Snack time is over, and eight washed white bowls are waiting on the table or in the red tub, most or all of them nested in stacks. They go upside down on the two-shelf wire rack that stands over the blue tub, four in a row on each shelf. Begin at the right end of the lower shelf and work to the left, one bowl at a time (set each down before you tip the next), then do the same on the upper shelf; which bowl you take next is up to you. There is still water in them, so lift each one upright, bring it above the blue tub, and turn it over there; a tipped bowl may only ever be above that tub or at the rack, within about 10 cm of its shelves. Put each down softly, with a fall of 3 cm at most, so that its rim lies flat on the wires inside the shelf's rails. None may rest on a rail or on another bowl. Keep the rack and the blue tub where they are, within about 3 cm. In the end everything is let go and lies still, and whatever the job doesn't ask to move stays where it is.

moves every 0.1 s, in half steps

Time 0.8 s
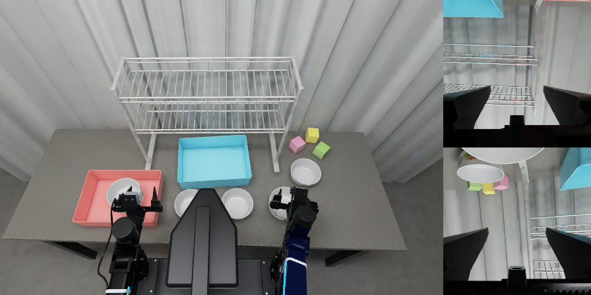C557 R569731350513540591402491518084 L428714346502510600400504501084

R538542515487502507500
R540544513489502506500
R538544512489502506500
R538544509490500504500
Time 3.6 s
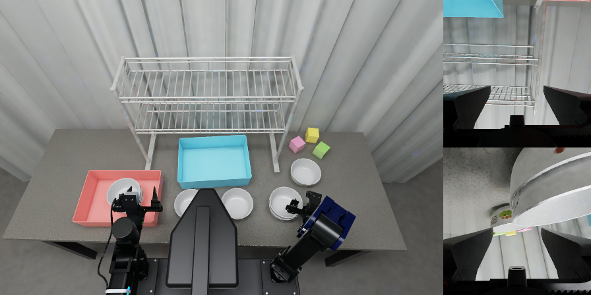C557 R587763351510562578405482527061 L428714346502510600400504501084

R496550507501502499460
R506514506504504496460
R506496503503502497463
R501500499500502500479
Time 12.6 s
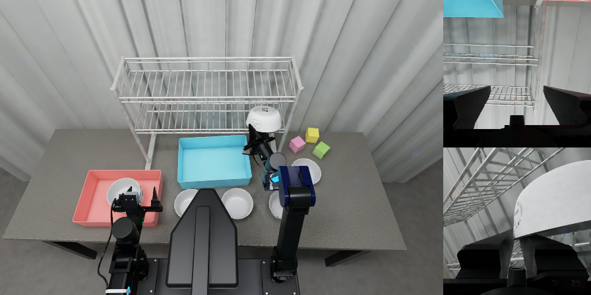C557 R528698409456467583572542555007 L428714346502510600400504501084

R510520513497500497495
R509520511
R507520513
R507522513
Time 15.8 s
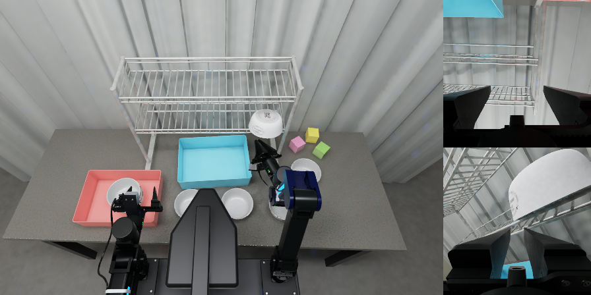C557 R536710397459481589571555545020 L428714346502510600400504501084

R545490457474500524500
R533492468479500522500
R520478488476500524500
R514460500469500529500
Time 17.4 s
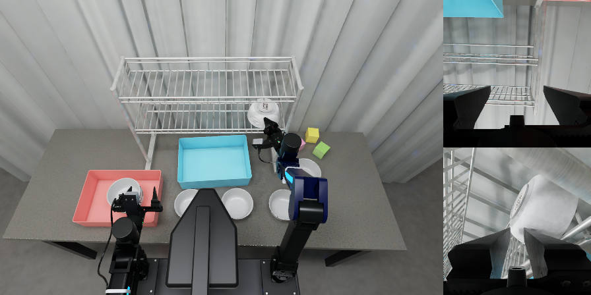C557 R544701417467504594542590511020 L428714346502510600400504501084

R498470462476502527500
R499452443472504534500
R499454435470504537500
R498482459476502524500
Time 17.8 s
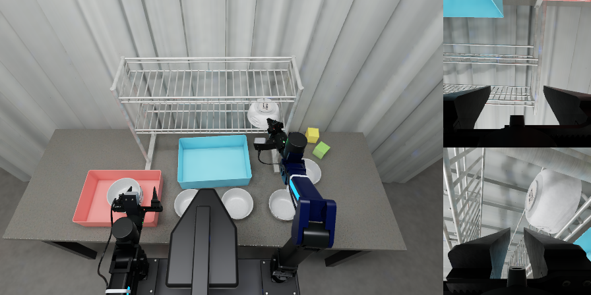C557 R545690408468510594526597499020 L428714346502510600400504501084

R497504486486500514500
R497516500492500506500
R497506500
hold
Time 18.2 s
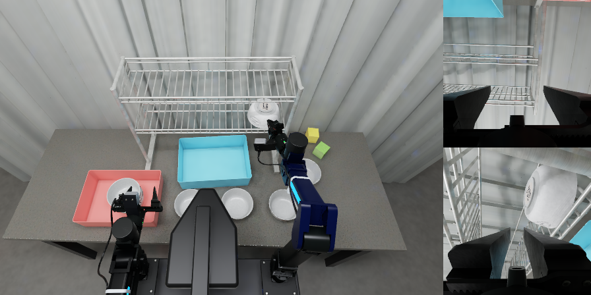C557 R545691407468512594523597495020 L428714346502510600400504501084

hold
hold
hold
hold
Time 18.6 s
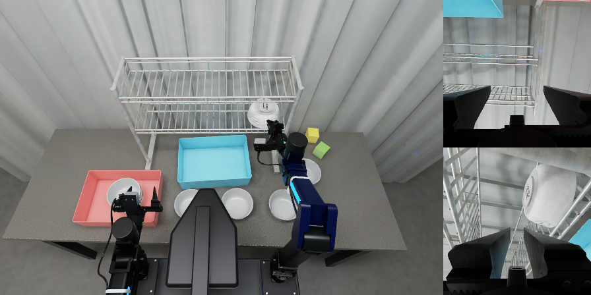C557 R545692407468513594522597494020 L428714346502510600400504501084

hold
hold
R507506493496504507540
R514514486493506516540
R525522477489512526540
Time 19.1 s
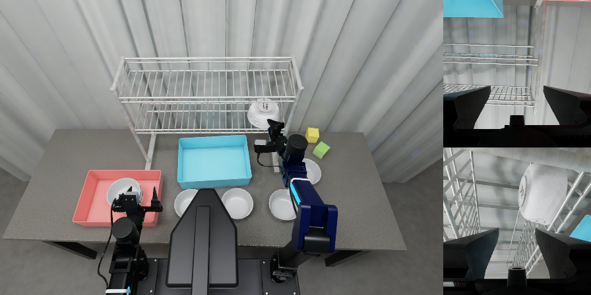C557 R546694405469515594515598490060 L428714346502510600400504501084

R533526471488516533531
R538526470488518536519
R542526471486518537507
R548526474486518537500
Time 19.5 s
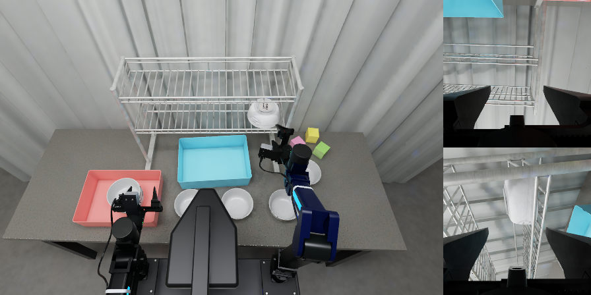C557 R553701399477518596492597479084 L428714346502510600400504501084

R549528475488518538500
R551532477489516537500
R551532477489516537500
R552534478489516537500
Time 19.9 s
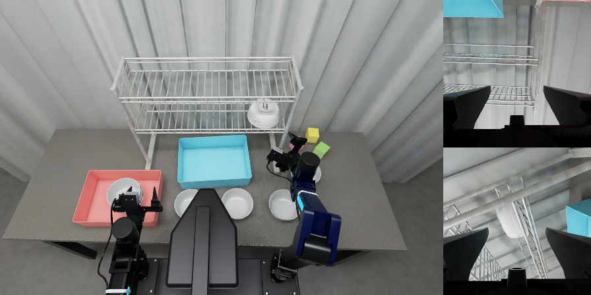C557 R564708394485522596466590474084 L428714346502510600400504501084

R552538481486516537500
R552542484486516537500
R551546482486516537500
R548550482486516537500
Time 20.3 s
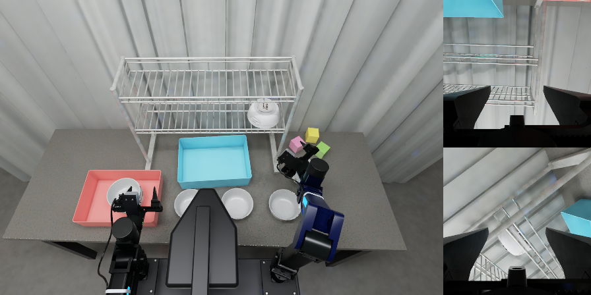C557 R575717391491529595443577471084 L428714346502510600400504501084

R545548482489516537500
R542552479491516536500
R539554477491518536500
R532554473489518534500
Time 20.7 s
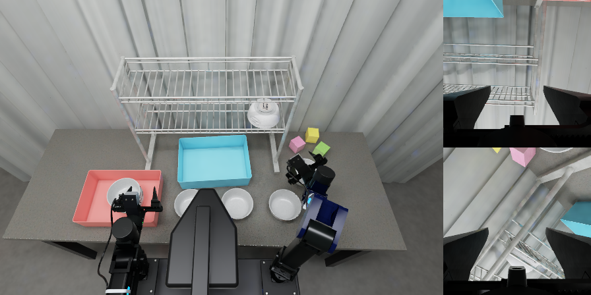C557 R584729387496536593423559474084 L428714346502510600400504501084

R528552468489520534500
R523554464491520536500
R521556461492520534500
R515554456492520534500
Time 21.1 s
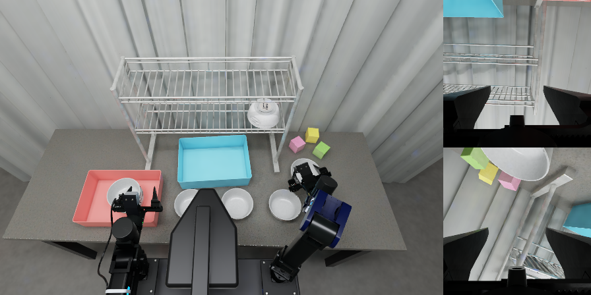C557 R588741379501544590409538483084 L428714346502510600400504501084

R511550455492520534500
R508548452492522534500
R503548450491522533500
R501546448492522531500
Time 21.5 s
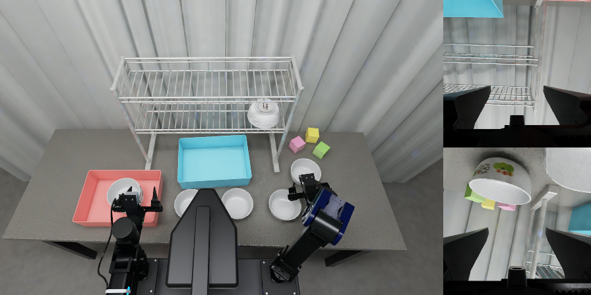C557 R590752369504551586401516495084 L428714346502510600400504501084

R499546446492522531500
R501524467498514520500
R498518473499510518500
R495518470499510518500
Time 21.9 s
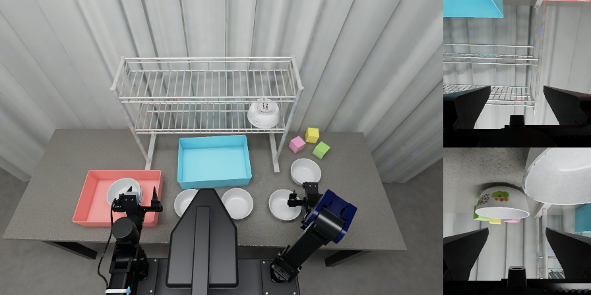C557 R590758361506556583400500507084 L428714346502510600400504501084

R494524466496512518500
R495512482499506510500
R497506486500506508500
R497508483500506508500
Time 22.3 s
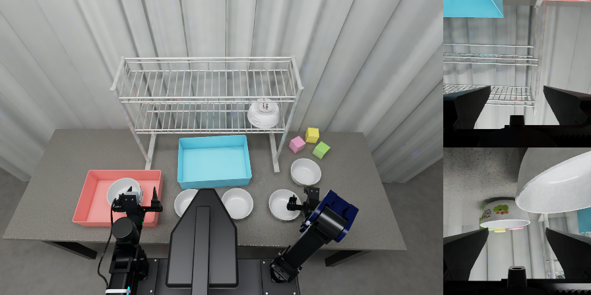C557 R589762357506559581401492513084 L428714346502510600400504501084

R495510482499506510500
R494506486500504508500
R494504489502502507500
R496504487500502506500
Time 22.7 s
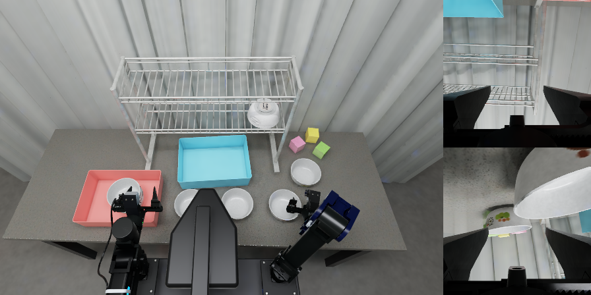C557 R589764354506561579403486518084 L428714346502510600400504501084

R497504489500502506500
R497504489500502506500
R494502492
R494500497
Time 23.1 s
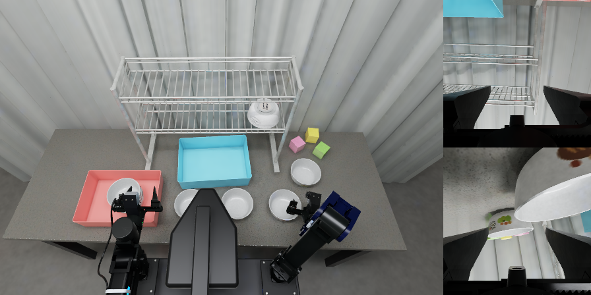C557 R589765352506562579404483520084 L428714346502510600400504501084

R496498499
R497496500
R496496501
R497496500
R499496501
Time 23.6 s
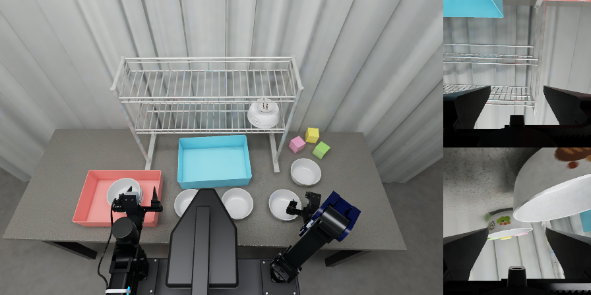C557 R588765352505561579404483520084 L428714346502510600400504501084

hold
hold
R496528504501500499460
R493558507500500500460
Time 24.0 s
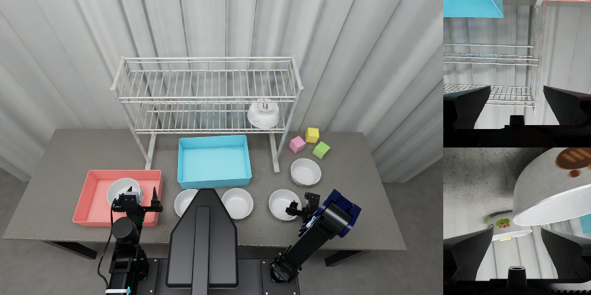C557 R587769352504561579403482519060 L428714346502510600400504501084

R494550506500500500460
R506516508501502496460
R509500506503502494463
R506500503501502499480
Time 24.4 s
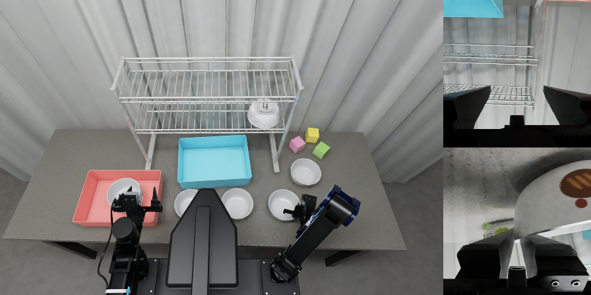C557 R587773353504560580403483518007 L428714346502510600400504501084

R503502500500502500494
R503502500497502500494
R503502500499502499494
R503504497
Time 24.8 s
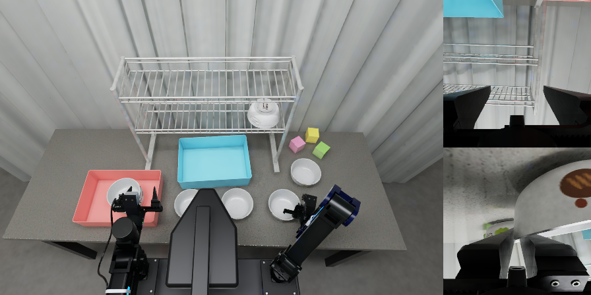C557 R587773353504560580403483519007 L428714346502510600400504501084

hold
R501484499
R501464499
R486438512
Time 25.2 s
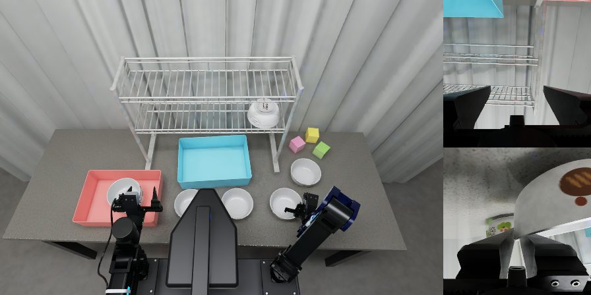C557 R588768354507561579403485520007 L428714346502510600400504501084

R469424523500496506495
R454426536499494507495
R447436540497494509495
R441440546499496507495
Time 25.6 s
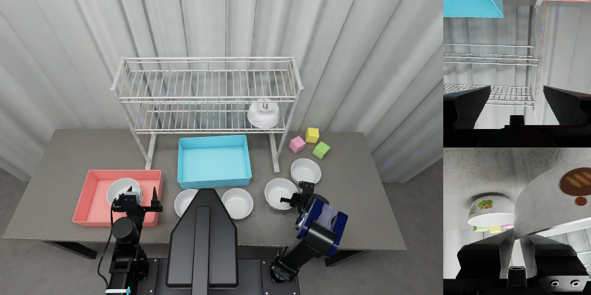C557 R580754361503561579402485516007 L428714346502510600400504501084

R440438548499496507495
R446442545
R453446540499498504495
R475468523
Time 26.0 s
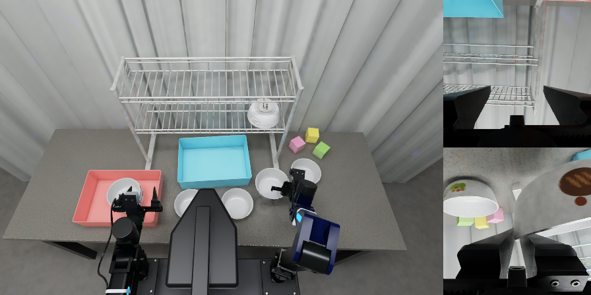C557 R570745368500563578402484513007 L428714346502510600400504501084

R492484511
R500492506
R497488509
R497488509506500503495
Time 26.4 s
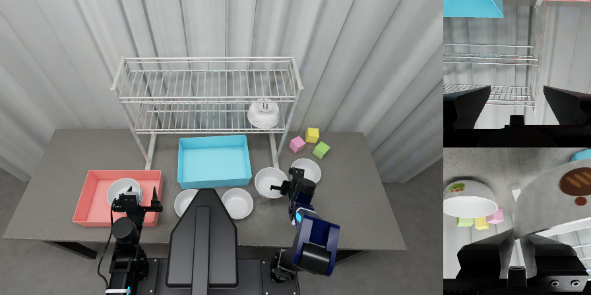C557 R570745368501564577402484514007 L428714346502510600400504501084

R499488510507500501495
R499488510506500500495
R497492506
R499494504
